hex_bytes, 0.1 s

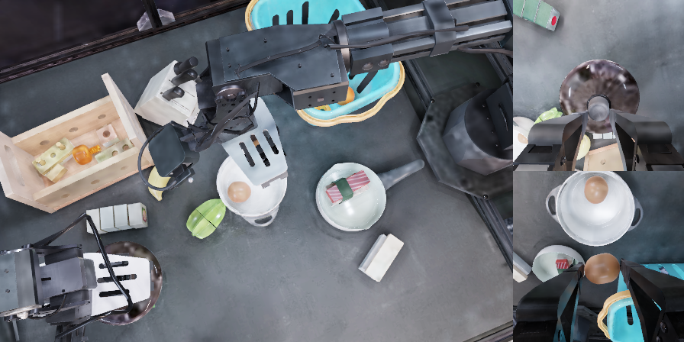R 9 543 185, 12 99 -1, -43 6 90, 35. L -187 566 12, 1 100 0, -99 1 -11, 26. Camera 704, 1 96 27, 100 -1 0

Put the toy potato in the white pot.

8337E99277F48017FCFFF800800800800800800FFF
